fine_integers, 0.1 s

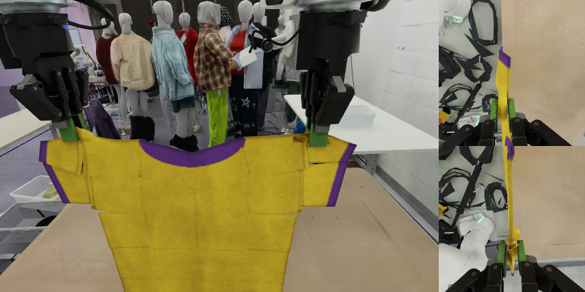R 210 -180 419, 0 1 -100, 100 -3 0, 12. L 220 190 439, 0 -1 -100, 100 -3 0, 12. Camera -129 -52 567, 91 4 -42, 2 -100 -6
21005,-17991,41879,-22495,-21906,-92,1248,22023,19040,43885,22415,21855,-95,1183

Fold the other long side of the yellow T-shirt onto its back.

24761,-18011,41633,-22476,-21939,-60,27,25776,18910,43681,22461,21857,-22,30
